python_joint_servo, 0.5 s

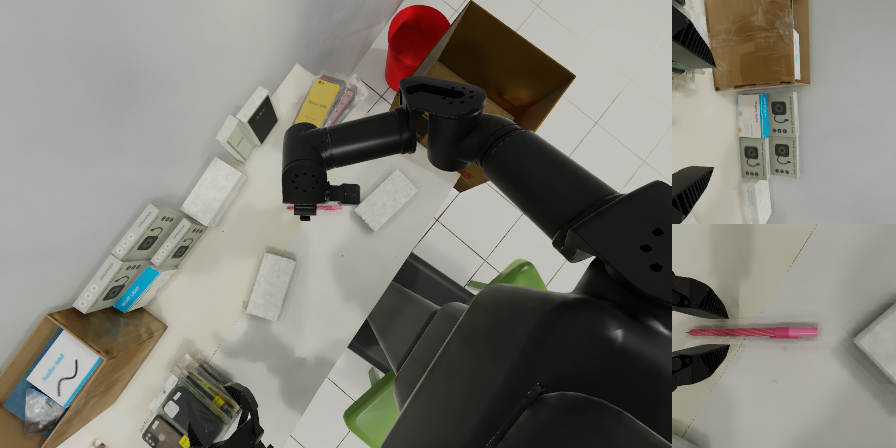R joints -57 -26 70 -75 88 -72 36, 423 -114 29, 9 6 -99, -58 82 0, 28. L joints 54 24 21 -128 28 -2 -9, 336 353 198, 96 -15 -25, -16 -99 -2, 94. Camera 296 -63 857, 3 -7 -100, -82 -57 2
right.servo_j([-0.994, -0.450, 1.228, -1.316, 1.528, -1.262, 0.621])
right.gripper.move(0.028)
left.servo_j([0.945, 0.417, 0.373, -2.233, 0.481, -0.030, -0.151])
left.gripper.move(0.094)

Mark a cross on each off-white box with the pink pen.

right.servo_j([-1.010, -0.441, 1.305, -1.286, 1.546, -1.198, 0.576])
right.gripper.move(0.025)
